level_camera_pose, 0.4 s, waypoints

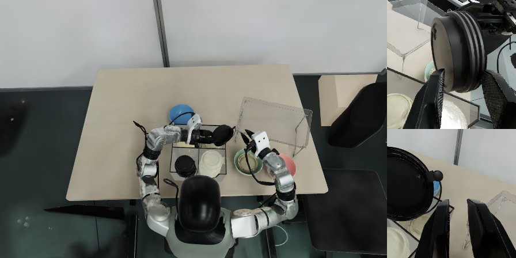R 191 799 444, -50 18 85, 85 -11 52, 17. L 69 800 430, 96 26 8, 18 -37 -91, 34. Camera 1078, -1 86 50, 100 1 0
R548700361450518585585489552017 L517700357596526508518463409034

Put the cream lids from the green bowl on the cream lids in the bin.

R556717360462554575588497547018 L499709351580559514518498402000
